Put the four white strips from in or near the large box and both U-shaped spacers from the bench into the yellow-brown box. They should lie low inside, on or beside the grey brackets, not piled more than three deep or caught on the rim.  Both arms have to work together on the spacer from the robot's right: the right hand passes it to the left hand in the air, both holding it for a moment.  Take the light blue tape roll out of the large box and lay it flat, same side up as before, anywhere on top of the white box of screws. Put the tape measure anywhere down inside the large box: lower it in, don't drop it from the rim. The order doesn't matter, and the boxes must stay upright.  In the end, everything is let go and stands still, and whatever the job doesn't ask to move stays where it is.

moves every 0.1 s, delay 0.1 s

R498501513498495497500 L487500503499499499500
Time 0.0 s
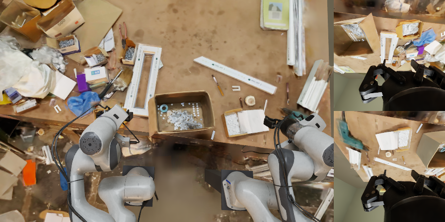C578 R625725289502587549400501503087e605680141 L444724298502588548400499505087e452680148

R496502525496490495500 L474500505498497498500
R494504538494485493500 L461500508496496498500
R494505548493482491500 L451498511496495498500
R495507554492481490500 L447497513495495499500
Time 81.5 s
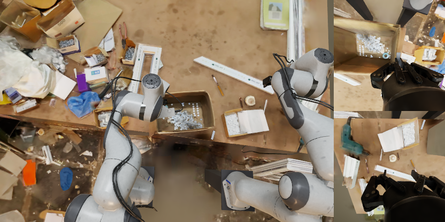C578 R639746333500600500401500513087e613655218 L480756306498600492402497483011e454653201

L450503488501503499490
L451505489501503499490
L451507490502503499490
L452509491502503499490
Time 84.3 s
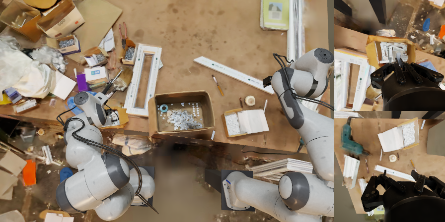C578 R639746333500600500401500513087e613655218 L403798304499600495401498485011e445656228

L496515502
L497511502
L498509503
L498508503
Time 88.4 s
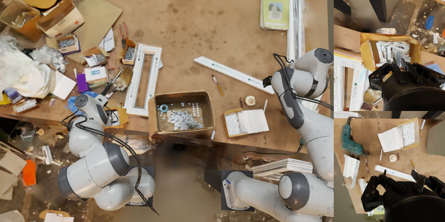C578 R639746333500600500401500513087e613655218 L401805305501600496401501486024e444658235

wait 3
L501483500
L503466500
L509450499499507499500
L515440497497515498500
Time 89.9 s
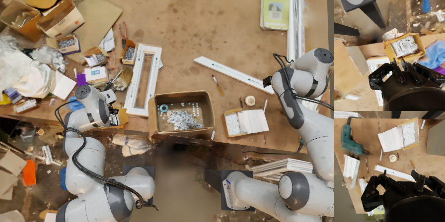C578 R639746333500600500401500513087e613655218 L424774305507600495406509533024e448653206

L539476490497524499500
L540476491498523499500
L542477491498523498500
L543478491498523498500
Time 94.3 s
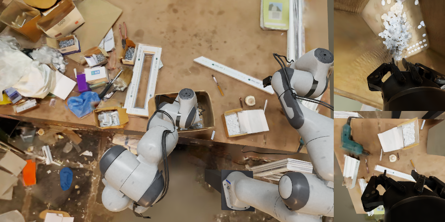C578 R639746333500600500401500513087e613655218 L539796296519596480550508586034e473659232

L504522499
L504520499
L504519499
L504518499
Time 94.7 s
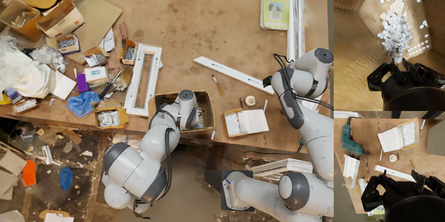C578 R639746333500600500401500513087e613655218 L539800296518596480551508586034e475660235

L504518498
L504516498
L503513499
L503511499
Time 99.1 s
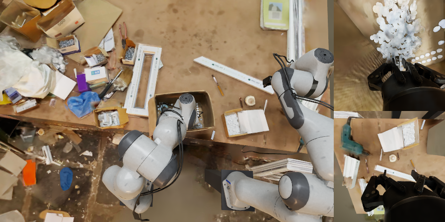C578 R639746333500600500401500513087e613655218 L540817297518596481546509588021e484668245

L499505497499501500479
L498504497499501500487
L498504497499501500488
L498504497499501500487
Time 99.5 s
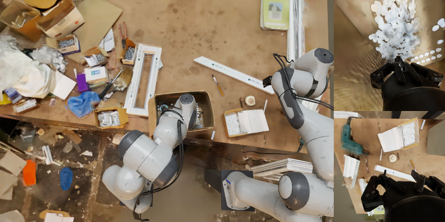C578 R639746333500600500401500513087e613655218 L541817297518596481547509588012e484668245

L498504497
L498504497
L498504497
L498504497
L498486496
L498469496
L498445495
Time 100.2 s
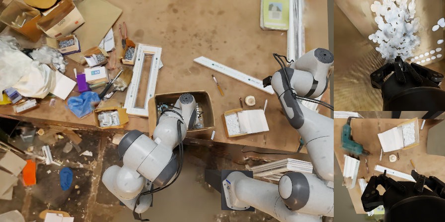C578 R638746333500600500401500513087e613655218 L541817297518596480547509588012e483667243

L497423495
L495431496
L491449497
L487471496
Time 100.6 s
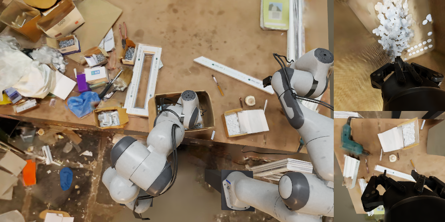C578 R638746333500600500401500513087e613655218 L544801298521596480548508587012e478662238

L484488494500498503490
L484494494500499504490
L486494495500499504490
L487493497501499503490
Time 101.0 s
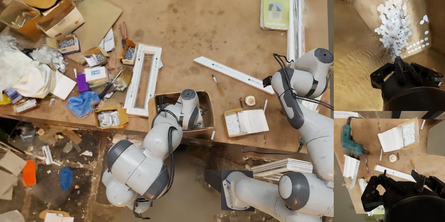C578 R638746333500600500401500513087e613655218 L543800297520596479548508587012e476661236

L488492497501499503490
L488492497501499503490
L488492498501499503490
L489492498501499503490
L489491498501499503490
L489491498501499503490
L489491498501499503490
L489491498501499503490
L489491498501499503490
L490492497
L492493497
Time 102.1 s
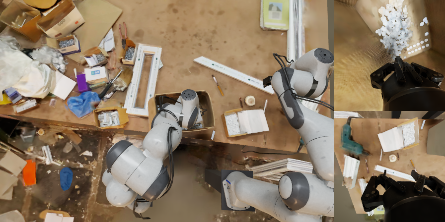C578 R638746333500600500401500513087e613655218 L541799297519596480547509588012e476661235

L494495496
L496497497
L497498498
L498499498
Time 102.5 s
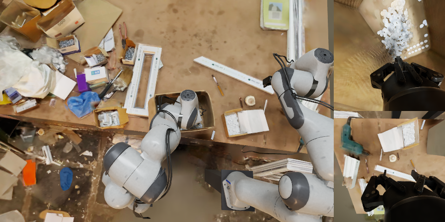C578 R638746333500600500401500513087e613655218 L540798296518596481547508588012e474660234

L498499498
L498499498
L498499498
L498475498
L498451498
L496429499
L494415501
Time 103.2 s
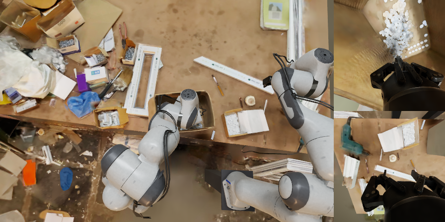C578 R638746333500600500401500513087e613655218 L540790296517596480547510588012e470658229

L485414502
L476418502
L463429503500498500490
L454438503500497500490
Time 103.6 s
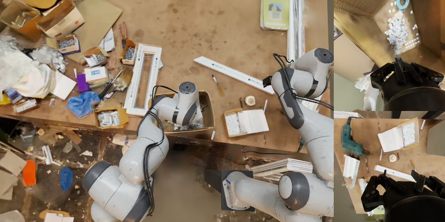C578 R638746333500600500401500513087e613655218 L533765296518596480547509588012e460654217

L453454503499491502490
L455467503499486503490
L458479502499482505490
L458487500499480505490
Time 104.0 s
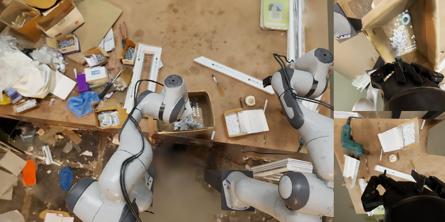C578 R638746333500600500401500513087e613655218 L519752297517597482535511593012e452653208

L458492500499479505490
L456495500499479505490
L455497500499478505490
L455498500499478505490
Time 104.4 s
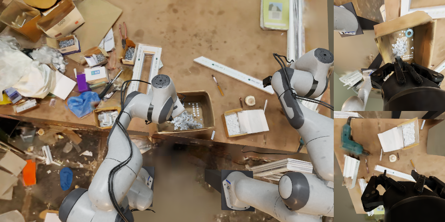C578 R638746333500600500401500513087e613655218 L505751298515598484513514598012e449653202

L455498500500478504490
L456499501500479504490
L456499501500479504490
L456500501500478504490
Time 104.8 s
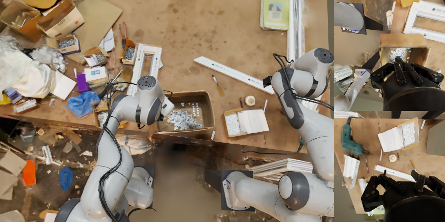C578 R638746333500600500401500513087e613655218 L490751298513598487490515598012e447654196

L456502501500478504490
L456503501501478504490
L456504502501478504490
L456506503501478503490
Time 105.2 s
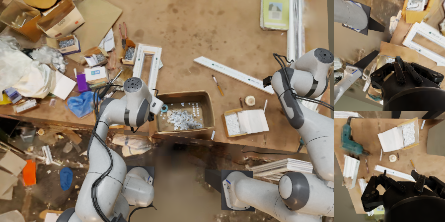C578 R638746333500600500401500513087e613655218 L476752298511599489466514593012e446655191

L457507504502478503490
L457509505502479503490
L457512507503478503490
L457514508503478503490
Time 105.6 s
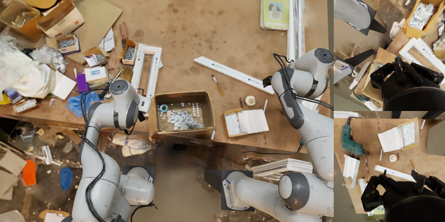C578 R638746333500600500401500513087e613655218 L462754298509599490446513583012e447656188

L468512508503483502490
L468514508504482502490
L466515509504481503490
L471513509504484502490
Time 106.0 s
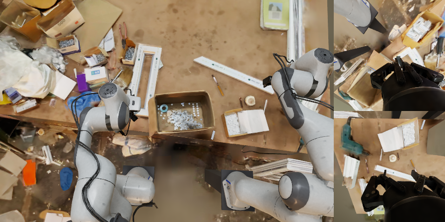C578 R638746333500600500401500513087e613655218 L450758298508599493430511570012e448656188

L468516509503483502490
L465518510503481502490
L470517510503484502490
L467520510503483502490
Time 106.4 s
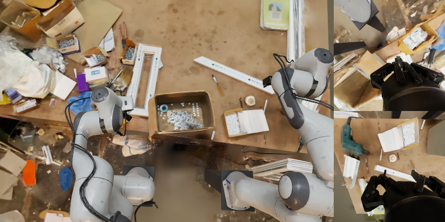C578 R638746333500600500401500513087e613655218 L441762298507600496418508556012e449656188

L465523511503482502490
L470520511503485502490
L467523511502483502490
L464524511503481503490
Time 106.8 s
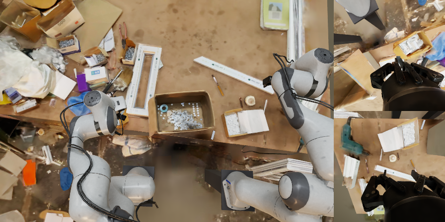C578 R638746333500600500401500513087e613655218 L432767298506600498409506542012e450655191

L469521511502484503490
L467524511503483502490
L465527511503481502490
L469523511503484502490
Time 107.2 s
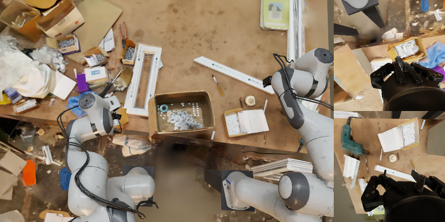C578 R638746333500600500401500513087e613655218 L423773299504600501403504524012e450654196

L469529510502483502490
L469533510503481502490
L472531510503483502490
L474537510503482502490
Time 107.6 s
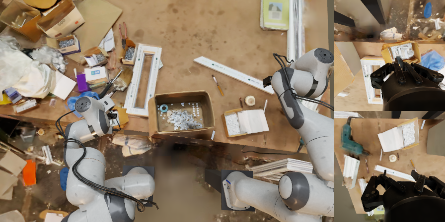C578 R638746333500600500401500513087e613655218 L415781299502600503400502507012e449653203

L477538510503482501490
L481535511503484501490
L486534510502488500490
L490530511502492500490
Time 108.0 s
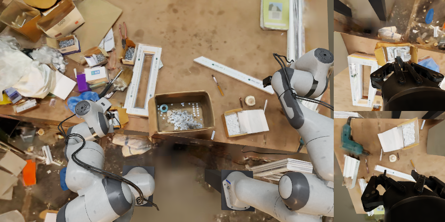C578 R638746333500600500401500513087e613655218 L409790299500600504400500492012e447653211

L492527511502495500490
L493523511502496500490
L494520510502497500490
L495516510502497500490
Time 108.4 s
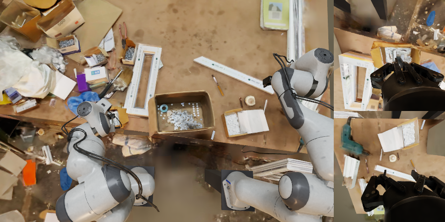C578 R638746333500600500401500513087e613655218 L408797300500600504401500488012e446654218

L495514511502498500490
L495513511
L496511511
L496510511
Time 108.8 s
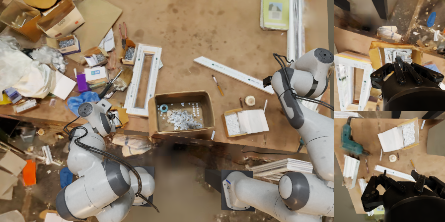C578 R638746333500600500401500513087e613655218 L408800300499600504401500485012e446654222

L497510511
L497508512503500500514
L497506512503501500512
L498505511502501500512
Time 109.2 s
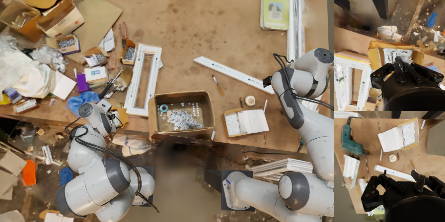C578 R638746333500600500401500513087e613655218 L407801300499600504401500484020e445655223

L498504511
L498503511
L498503511
L498503511
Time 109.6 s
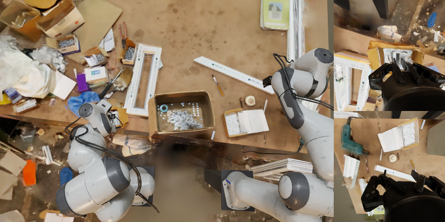C578 R638746333500600500401500513087e613655218 L407801300499600504401500484024e445655224

L498503511
L498503511
L498503510
L498503508
L498502505
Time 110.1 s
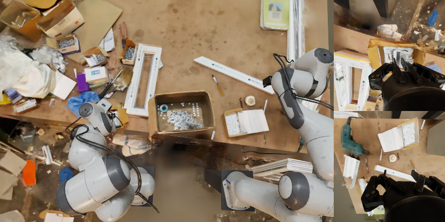C578 R638746333500600500401500513087e613655218 L407802302499600506401500485024e445655225

L498501502
hold
hold
hold
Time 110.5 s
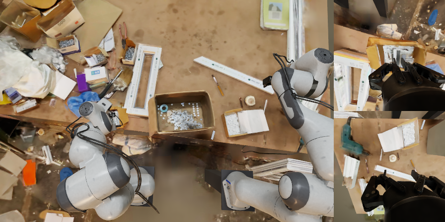C578 R639746333500600500401500513087e613655218 L406803302499600506401500485024e445655227

hold
hold
hold
hold
hold
hold
L501498500
L501498500
L501498500
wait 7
L501501498
L501501498
L503485498
L504470498
L512449496501501499500
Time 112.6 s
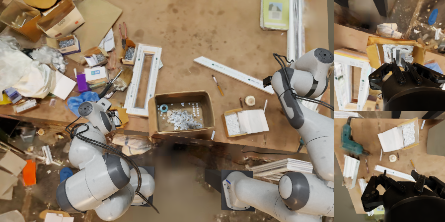C578 R639746333500600500401500513087e613655218 L407800303500600506401501486024e446655222

L517432494502502500500
L528425490503503500500
L538424486503504500500
L549432481503504501500
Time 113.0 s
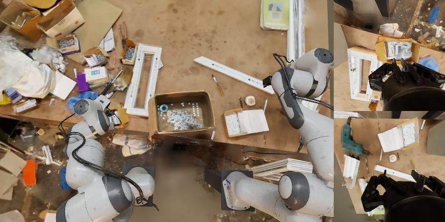C578 R639746333500600500401500513087e613655218 L413781304503600509401504490024e449654205

L555440478503503502500
L553453477503503503500
L549463478502502503500
L543472479502501503500
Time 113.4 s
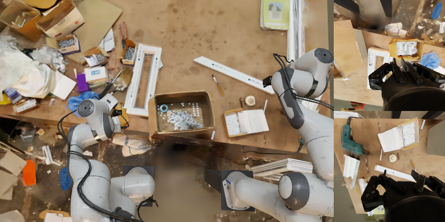C578 R639746333500600500401500513087e613655218 L430765300504599513400505496024e453657184

L540478481502500503500
L540482483502500503500
L542485484502500502500
L544488485
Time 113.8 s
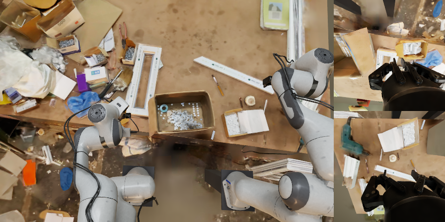C578 R639746333500600500401500513087e613655218 L442758296504599515400504499024e454662172

L544490485502500501500
L544493485
L544495485502500501500
L544498485
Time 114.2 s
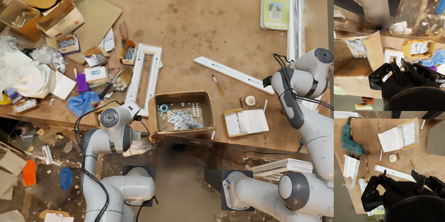C578 R639746333500600500401500513087e613655218 L456755293505598518400505503024e453666164

L544500485502499502500
L545501485502499502504
L545502485502499502500
L543502487502499502500
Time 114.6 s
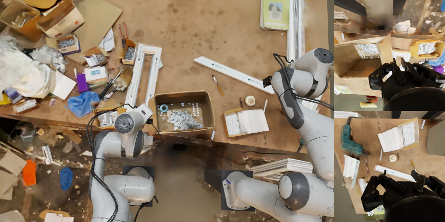C578 R639746333500600500401500513087e613655218 L471754290506598520400505506028e450669160

L543502487502499502500
L544502488503499502500
L543503490503499502500
L544503491503500502500
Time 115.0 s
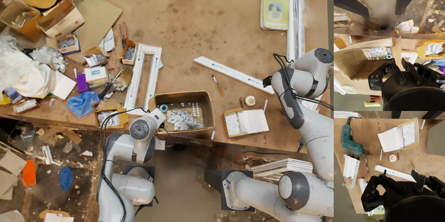C578 R639746333500600500401500513087e613655218 L485754285506598521400504509028e447671158

L545503492504500502500
L544503493504499501500
L546502494504499501500
L548502495503499501500
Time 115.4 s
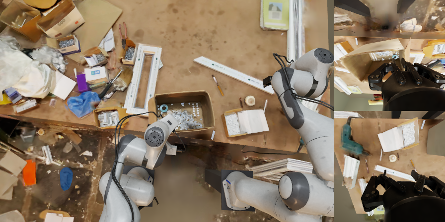C578 R639746333500600500401500513087e613655218 L497754281506597524401504512028e446671158

L549502496503500501500
L551502496
L553502495502500501500
L553503495502500501500
